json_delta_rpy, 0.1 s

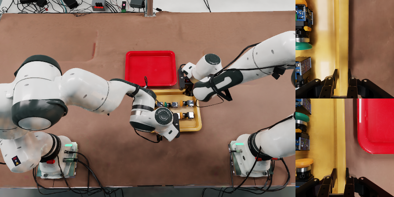R 332 -202 25, -1 18 -98, 100 2 0, 24. L 88 -28 24, 0 0 -100, -100 -2 0, 25. Camera -93 27 1032, 35 0 -94, -1 -100 -1

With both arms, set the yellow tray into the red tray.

{"right": {"position": {"x": 0.6, "y": 0.3, "z": 13.2}, "grip": 0.00}, "left": {"position": {"x": 1.2, "y": 0.6, "z": 13.5}, "grip": 0.00}}
